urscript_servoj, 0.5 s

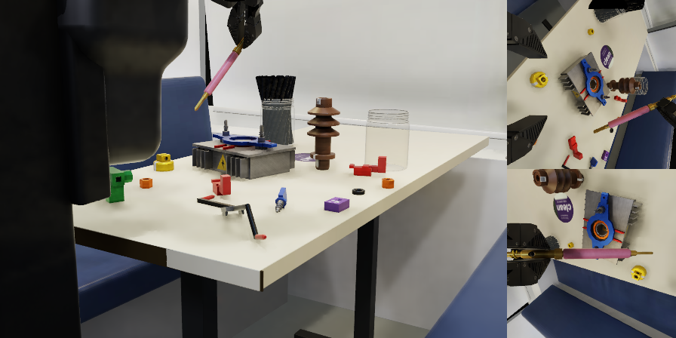R joints -122 -44 107 -128 12 1 55, 439 40 304, 53 42 -74, -16 90 39, 13. L joints -60 126 -78 -137 68 4 -36, 311 299 204, 47 -63 -61, -80 -59 0, 84. Camera -680 -699 297, 83 53 -21, 54 -84 0
servoj([-2.1338, -0.7662, 1.8588, -2.2298, 0.2086, 0.0208, 0.9661]) # right
rq_move(224) # right
servoj([-1.0424, 2.2070, -1.3660, -2.3826, 1.1866, 0.0621, -0.6325]) # left
rq_move(57) # left

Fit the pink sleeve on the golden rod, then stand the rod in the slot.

servoj([-2.0135, -0.9111, 1.9053, -2.1739, 0.8874, -0.2639, 0.4434]) # right
rq_move(255) # right
servoj([-1.0427, 2.2073, -1.3663, -2.3821, 1.1858, 0.0618, -0.6329]) # left
rq_move(53) # left
